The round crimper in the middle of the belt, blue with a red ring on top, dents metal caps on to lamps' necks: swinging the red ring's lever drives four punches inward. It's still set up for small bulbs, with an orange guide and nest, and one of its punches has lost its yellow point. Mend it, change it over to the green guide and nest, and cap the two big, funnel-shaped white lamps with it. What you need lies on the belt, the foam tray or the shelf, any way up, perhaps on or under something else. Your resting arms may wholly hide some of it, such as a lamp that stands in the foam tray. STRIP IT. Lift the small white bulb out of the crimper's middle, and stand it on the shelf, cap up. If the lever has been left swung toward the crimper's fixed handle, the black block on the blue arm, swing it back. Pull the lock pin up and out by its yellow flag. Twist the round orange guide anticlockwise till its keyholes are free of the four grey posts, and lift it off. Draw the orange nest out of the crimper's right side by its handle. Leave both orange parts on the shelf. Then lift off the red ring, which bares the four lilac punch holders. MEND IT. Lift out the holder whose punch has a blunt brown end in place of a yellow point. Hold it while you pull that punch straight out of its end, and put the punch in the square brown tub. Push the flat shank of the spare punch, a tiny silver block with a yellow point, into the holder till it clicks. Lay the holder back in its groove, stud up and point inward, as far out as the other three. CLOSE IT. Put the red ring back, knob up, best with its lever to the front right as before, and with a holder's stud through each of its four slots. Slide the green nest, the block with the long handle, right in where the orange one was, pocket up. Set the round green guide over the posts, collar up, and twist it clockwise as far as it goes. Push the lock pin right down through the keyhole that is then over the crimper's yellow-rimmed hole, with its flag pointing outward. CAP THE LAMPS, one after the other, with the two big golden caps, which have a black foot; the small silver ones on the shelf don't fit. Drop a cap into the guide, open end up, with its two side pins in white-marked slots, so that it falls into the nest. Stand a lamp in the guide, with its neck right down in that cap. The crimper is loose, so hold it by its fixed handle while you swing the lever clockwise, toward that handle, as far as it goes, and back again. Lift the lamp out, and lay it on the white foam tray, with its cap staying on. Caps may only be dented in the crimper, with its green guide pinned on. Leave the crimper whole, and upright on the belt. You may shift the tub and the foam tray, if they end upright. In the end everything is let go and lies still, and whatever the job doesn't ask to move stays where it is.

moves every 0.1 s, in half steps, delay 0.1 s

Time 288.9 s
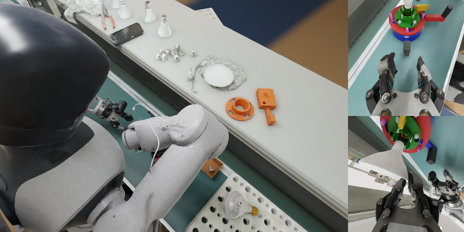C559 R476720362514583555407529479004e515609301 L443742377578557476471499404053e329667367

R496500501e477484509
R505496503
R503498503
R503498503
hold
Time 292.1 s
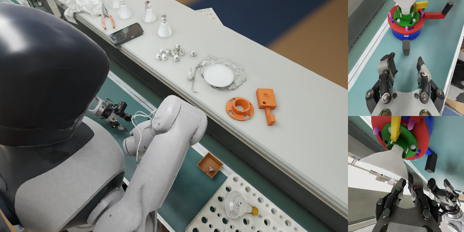C559 R476732362514580558407531480004e504613310 L442743377578557475470500405053e329667367

R500512500
R502510499
R499510498
R499510498
R499508498
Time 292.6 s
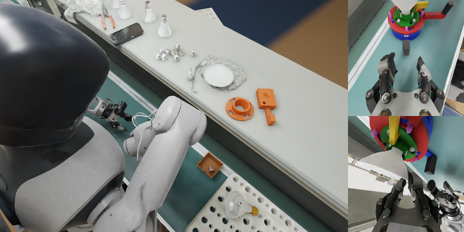C559 R476734362514580558407531480004e504614311 L442743377578557475470500405053e329667367

R500510500
R500512500
R499510498
R499508498
R500510500
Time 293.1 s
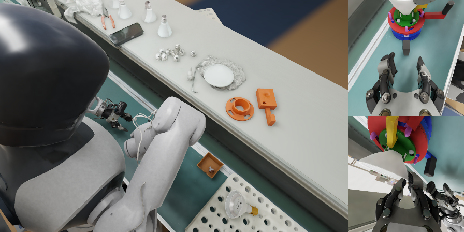C559 R476736362514580558407531480004e504616312 L442743377578557475470500405053e329667367

R500508500
R502506499
R500504497
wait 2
R502502499500500500529 L506502500501500507500
R502502499500500500529 L510502499503500513500
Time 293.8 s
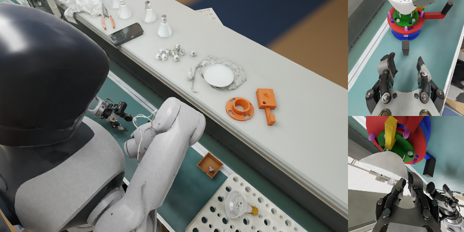C559 R476737362514580558407531480011e504617312 L442744377576560476470500405053e330668368

R497488490500500500521 L522498495507500520500
R494474481500500500505 L529500491510500528500
R494464474 L532494491509502523500
R492460472500504500500 L529492494507502520500
R495472475498512504516 L520496496505500512500
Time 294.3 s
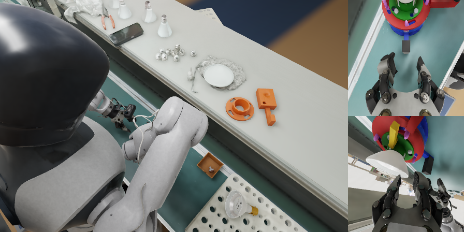C559 R475732358515580557407531481032e505614310 L446745376562576480470500405053e334671370

R496482480499516508516e501484492 L517494496502500506500
R500492479498530513510e508496494 L506500498
R501496473494540515500 L506496498
R497498471496544519500
R497500471494546521500e526520491
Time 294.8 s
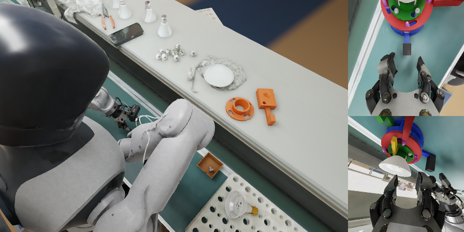C559 R476729352522584550403522506048e509614308 L448744376558579482470500405053e337674371

R497502469494546521500e510506497
R501496476496544517500
R499498474496546517500
R499500474496546519500
R499500474496546519500e496480495
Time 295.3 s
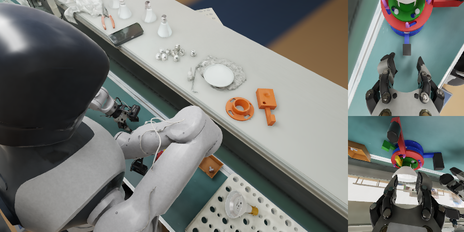C559 R476729343526590534412508546048e515618306 L449744376558579482470500405053e337674371

R502498475497548518500e492472496
R509496479496544514500
R506500476496544517500
R503500479496546517500
R502504477494546518500
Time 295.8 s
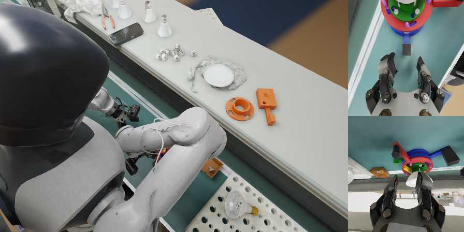C559 R477730335522596517443498582048e518617302 L449744376558579482470500405053e337674371

R502508480496546517500
R503512479496548517500
R502516480494548518500e539534472
R501518483494548518500e541540468
R500520484496544519500
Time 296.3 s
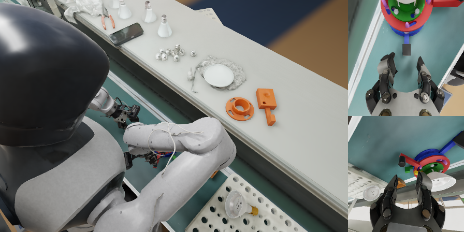C559 R477733330513599506479496598048e524622298 L449744376558579482470500405053e337674371

R501518486496540517500
R502516487496534514500
R501514492496528511500
R500510494498518507500
R502506496498510504500
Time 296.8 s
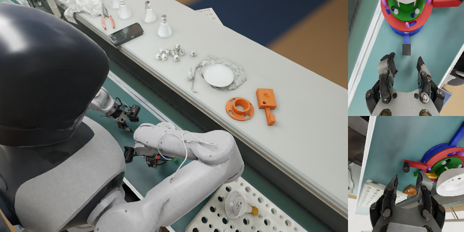C559 R477737328501600501509499600048e530628293 L449744376558579482470500405053e337674371

R499502496
hold
hold
hold
R500514500 L510512497
R502530499 L520524493
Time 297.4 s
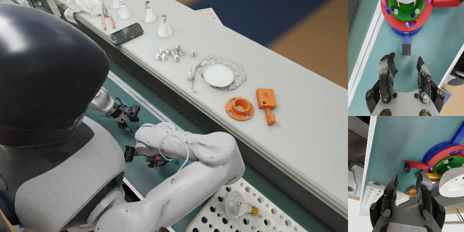C559 R477738327500600500512500599048e531629292 L449745375558579481470500405053e338675371

R500546497 L530534493
R499552496 L533540493
R499540496 L526532494
R497526497 L517520496
R497512500500500500460e502518499 L510508502502500499460
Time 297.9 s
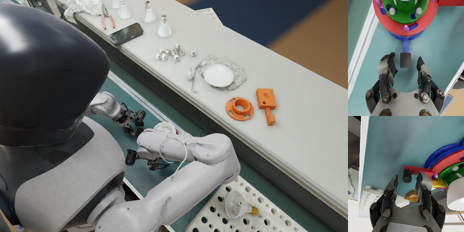C559 R478748327500600500513500599048e530635294 L455753373558579481470500405053e343682368

R499504498500500500460e503512497 L504500502502500499460
R500500500500500500466 L503498503502500499460
R501500502500500500478 L503498503500500500475
R500500500500500500478 L503498503500500500475
R498500501500500500478 L503498503500500500475
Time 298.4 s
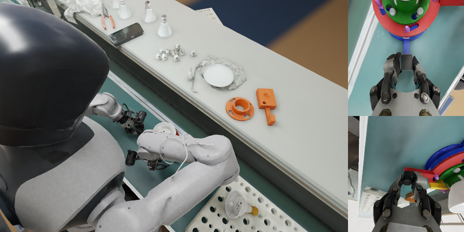C559 R477749327500600500513500599023e530637294 L455754373558579482470500405026e344683368

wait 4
R488500505
R474500509 L500500500
R462500517 L502500499
R457500523 L502498496
R458498528 L502496493
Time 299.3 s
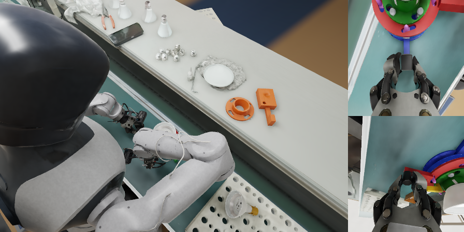C559 R472749329500600500513500599023e527639297 L456754373558579482470500405026e344683368

R461496531 L504494489
R463496531e481520518 L504494483
R472496529e485518513 L504494481
R476496528 L503494479
R482496523 L505494478
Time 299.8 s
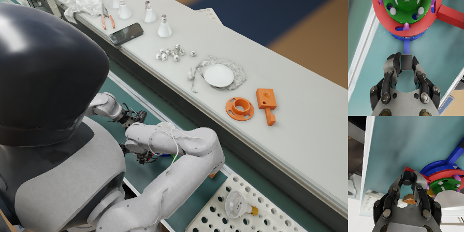C559 R465749334500600499513501599023e522642303 L456753374557580484471501404026e344683368

R488496520 L503496476
R487496524 L504494473
R490496522 L505494475497504497490
R493494519 L506492474495504497490
R494494518 L507492471493504495490
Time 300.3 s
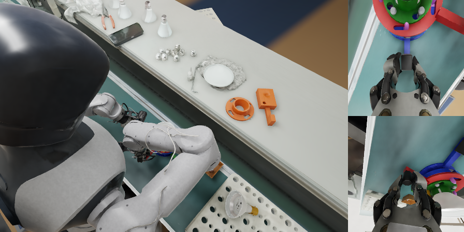C559 R463749336501600498512502599023e520643305 L455753374557581485472502404026e344683368

R494494518 L507492471493504495490
R496494517 L507492471495504497490
R496494517 L507492471495504497490
R496494517 L507494471495506497490
R496494517 L507494471493506495490
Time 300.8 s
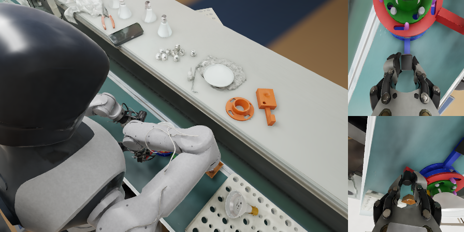C559 R463749336501600498512502599023e520643305 L455753374557581485472503404026e344683368

R494492524507500502490 L507492468493504495490
R493490529507500502490 L509490464493504495490
R492490531507500502490 L509490461493504495490
R493490532507502502490 L509490458493506495490
R495490531507502502490 L508490457492506496490
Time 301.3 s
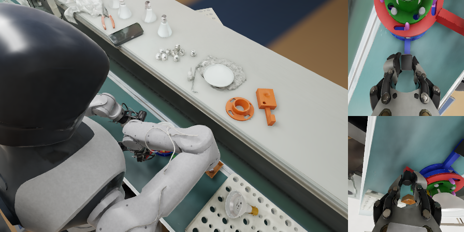C559 R462748336501600497512503599023e519643305 L455753374558581486473503404026e344683367

R495490531507502502490 L508490457492506496490
R496492529507502502490 L509490455490506495490
R496492529508502501490 L509490455490506495490
R495492528508502501490 L509490455490506495490
R495492528510502502490 L509490455490508495490
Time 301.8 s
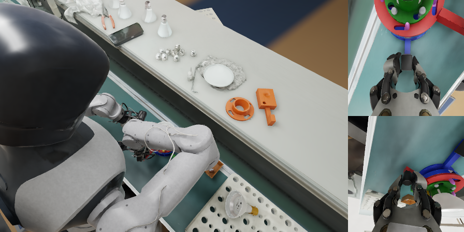C559 R462748336501600497511503599023e519643305 L455753375557581487473504404026e344683367

R496492529510502502490 L509490455490508495490
R498492528507502502490 L509490455490506495490
R502496509507502502490 L505496475490506495490
R508500494510504502490 L502502493490508495490
R523502481507502502490 L502502496492506496490
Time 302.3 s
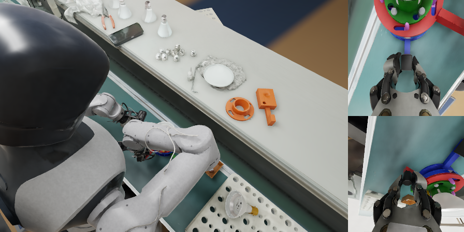C559 R462748336500600499512501599023e520643304 L455753374558580485471502404026e344683368

R536500472 L499502498
R550500466 L497502500
R555500466 L496502501
R556500471e540498451 L497502503
R556500476e537500451
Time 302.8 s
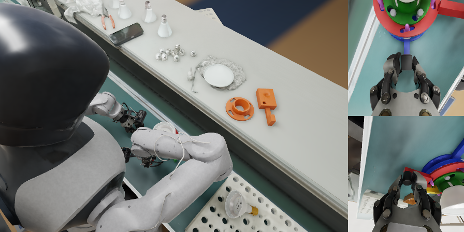C559 R472749330499600501512499599023e528641297 L456753374559579482470500405026e344683368

R537500485 L497502503
R519500492 L497502503
R504498502500500497518 L499500498500500500523
R497496505500500497518 L501498492501500502523
R497482505500500500515 L492486496501500502518
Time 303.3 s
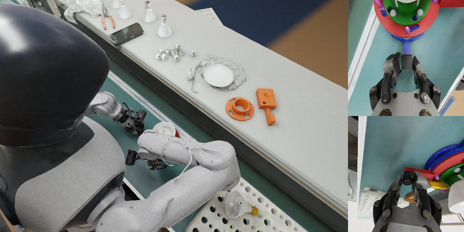C559 R477749327500600501513499599031e532640291 L456753374559579482470500405036e343682368

R498468504 L482478497
R502456506 L473478505497500497500
R504452507504500499500 L470480505496500493500
R508456525510504497490 L465486506494500481500
R514462538516508497490e510492484 L463488505490500472500
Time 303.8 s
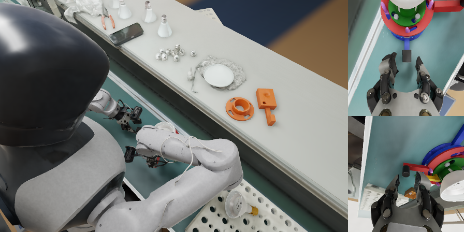C559 R477740329500600503513497599039e532636290 L452746375564574480470501405047e338677369

R524458569529514494494e512500480 L458500506489500478500
R529454590538522492500 L461502507492500481500
R523464577532518494500 L473502502494500487500
R519476560525512495500 L480506501498500494500e490498488
R515494540515508496500 L489506499e495502488
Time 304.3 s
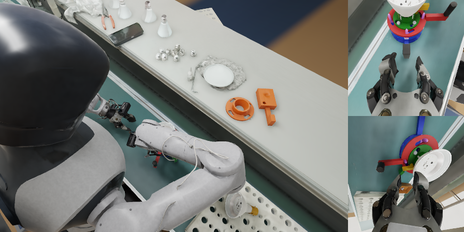C559 R483731347508596527526472592031e534635288 L446743377578558476470501405047e331670367

R507506523507502499500 L493506498
R503524516e498526504 L496506495
R506536513 L496504495
R502532509 L496504495
R500522506 L496506495
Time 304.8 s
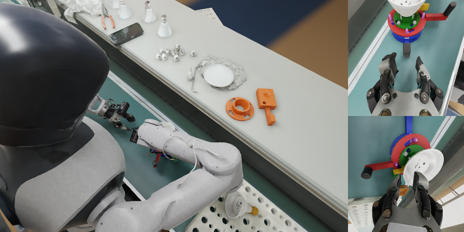C559 R485735353509594532528466590031e533639289 L445743377578557476470501405047e331670366

R500512503 L497504497
R500506500 L497504497
hold
hold
hold
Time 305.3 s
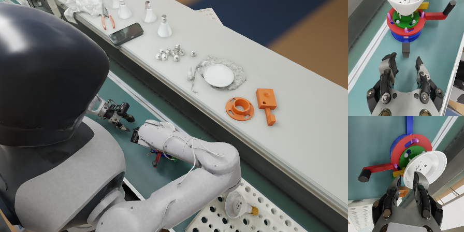C559 R485737353509594532528467590031e533640290 L445744377578558476470501405047e331670366

hold
R499502498502502496489
R496504495501502492489
R492504494499500496488
R496500498499500498493
hold
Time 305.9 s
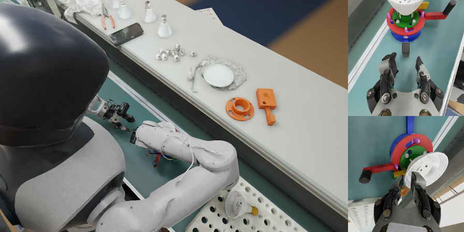C559 R484737353512594532527466590017e532641291 L445744377578558476470501405047e331670366

hold
hold
hold
R501498502502500499495
R501498502502500499495
hold
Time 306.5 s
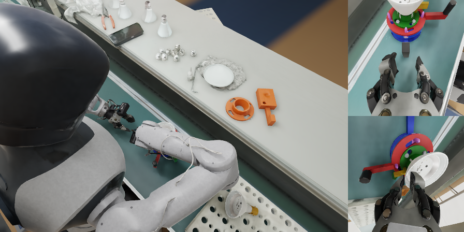C559 R484737353513594532527466590013e532641291 L445744377578558475470501405047e331670366

hold
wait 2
R500500500500500500495
R500500500500500500495
hold
hold
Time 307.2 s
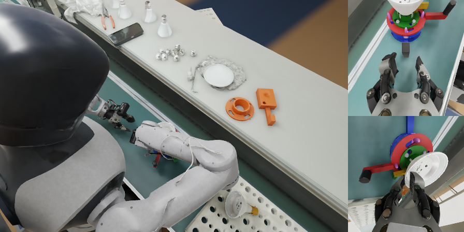C559 R485737353513594532527466590012e532640291 L445744377578558475470501405047e331670366

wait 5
R500498500498500501489
R500496500
R501492502
R503492503500500503490
R501492502
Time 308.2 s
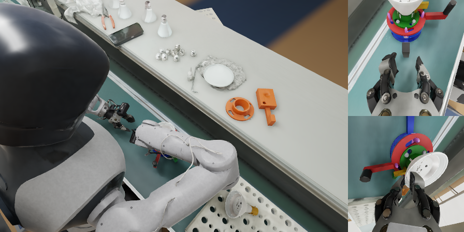C559 R485737353512594531527466590012e532640291 L445744377578558475470501405047e331670366

R501494502
R501494502
R501494502
R501494502
R500494500
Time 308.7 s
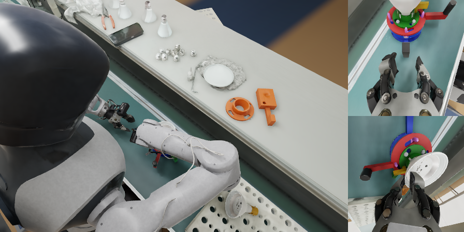C559 R485735353512594531527467590012e532639290 L445744377578558475470501405047e331670366

R500494500
R501492502
R501488502
R501486502501498502490
R501486502
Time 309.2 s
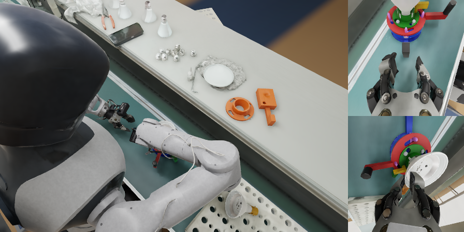C559 R485734353511594531527467590012e533638290 L445744377578558475470501405047e331670366

R501492502
R501492502
R501488502500498500490
R501488502
R501488502
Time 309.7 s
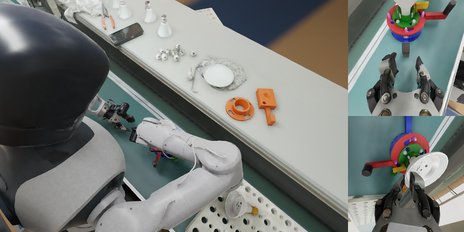C559 R485732353511594532526467591012e533637289 L445744377578558475470501405047e331670366

R501488502
R501490502
R501494502
R500494500
R501494502
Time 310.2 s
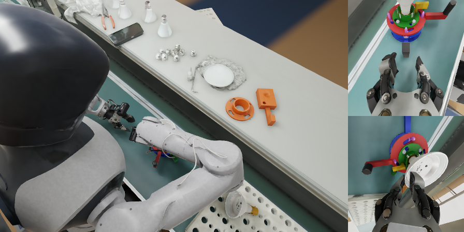C559 R485730353511594532526466591012e533636289 L445744377578558475470501405047e331670366

R501494502
R501494502
R500492500
R500490500
R501488502
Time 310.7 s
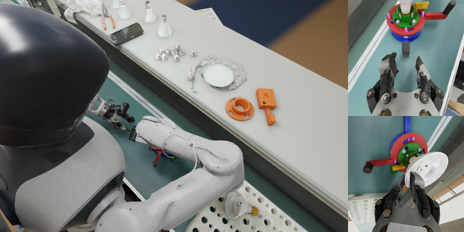C559 R485728353511594532526467591012e534635288 L445744377578558475470501405047e331670366

R501488502
R501488502e505504493
R501494502e503506495
hold
hold
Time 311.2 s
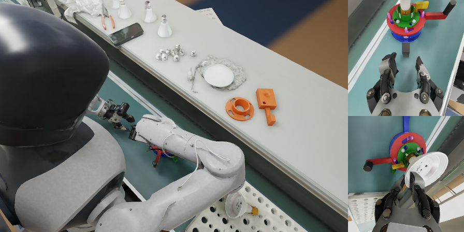C559 R485726353511594532526466591012e534635287 L445744377578558475470501405047e331670366

hold
R500490500
R498478501
R500456503
R500440503
R501432504505504506490
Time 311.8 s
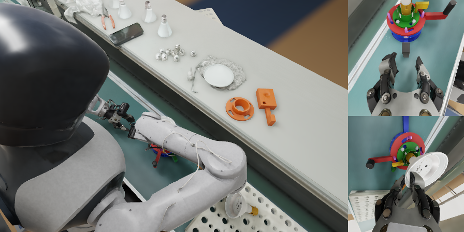C559 R485721352510594531526467591012e535632286 L445744377578558475470501405047e331670366

R501432504508508512490
R506454500505506509490
R507474496
R523482468497500503490
R540480442493500504490e527500427
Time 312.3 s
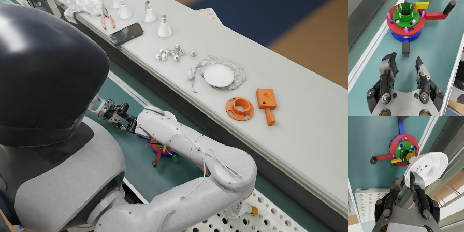C559 R486710351506594533531467589012e537628278 L445744377578558475470501405047e331670366

R562486416489500499490e531502400
R572492400485498497490
R576496391482496494490
R580496393484496493490
R577498390482494494490
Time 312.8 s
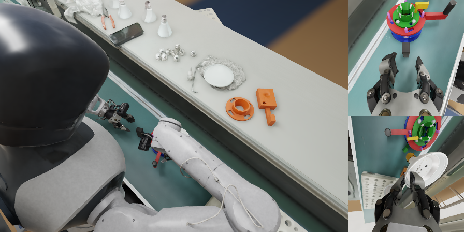C559 R501708328507598520525479594012e542627254 L445744377578558475470501405047e331670366

R579498392482496494490
R577496393482498494490
R574496393482496494490
R574498393484496493490
R577496383482500494490
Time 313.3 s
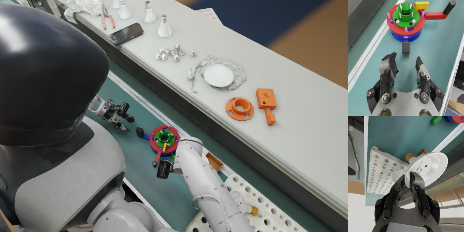C559 R521708299513599503517495598012e538628227 L445744377578558475470501405047e331670366

R542496438492500496490
R570490409485496492490e427312491
R597486379480496488490e406312491
R612484350474498485490e397338487
R617482341471498485490e406384482
